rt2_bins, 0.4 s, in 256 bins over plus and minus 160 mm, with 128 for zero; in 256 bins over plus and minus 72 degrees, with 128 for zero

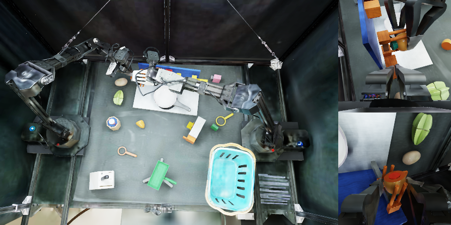R 251 118 129, 33 45 -83, -12 89 44, 35. L 290 168 119, -25 -66 -71, -93 36 0, 0. Camera -192 -20 1043, 30 0 -95, 3 -100 1

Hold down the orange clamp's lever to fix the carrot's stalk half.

0 128 128 128 128 128 128 0 129 128 128 128 128 128 85
